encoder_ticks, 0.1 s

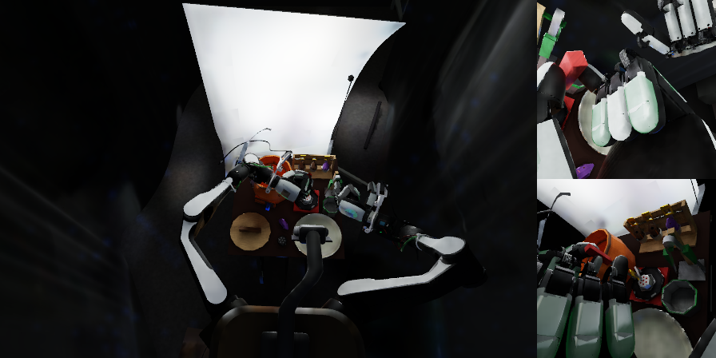R joints -58 -22 43 -33 58 -133, 423 -253 250, 76 -17 -63, -9 -98 15, 94, tips 40 132 71, 42 10 78, 22 76 6, 35 73 -11, 48 73 -25. L joints 12 -91 103 103 -83 69, 474 -97 205, 49 -60 -64, -80 -60 -4, 14, tips 32 -90 71, 31 -49 73, 20 -73 13, 36 -71 1, 49 -73 -16. Camera -149 27 1256, 51 2 -86, 2 -100 -2
1385,1797,2538,1675,2703,532,94,40,132,71,42,10,78,22,76,6,35,73,-11,48,73,-25,2186,1010,3222,3222,1100,2838,14,32,-90,71,31,-49,73,20,-73,13,36,-71,1,49,-73,-16

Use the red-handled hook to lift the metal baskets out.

1385,1797,2538,1675,2703,532,94,40,132,71,42,10,78,22,76,6,35,73,-11,48,73,-25,2184,1030,3197,3224,1103,2833,0,32,-90,70,31,-49,73,20,-73,13,36,-71,1,49,-73,-16
